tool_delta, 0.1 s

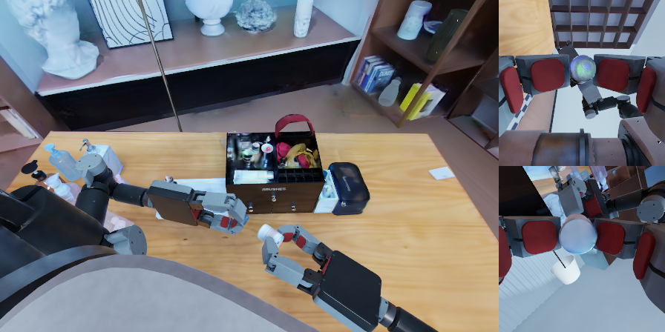R 39 557 226, -81 1 58, -50 -53 -69, 5. L 3 557 262, 97 -1 -23, -1 -100 -2, 0. Base. Head 27 52. Camera 790, -1 79 62, 100 1 0

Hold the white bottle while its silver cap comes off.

R500500500500500500495 L503499493 B500500500 E500500
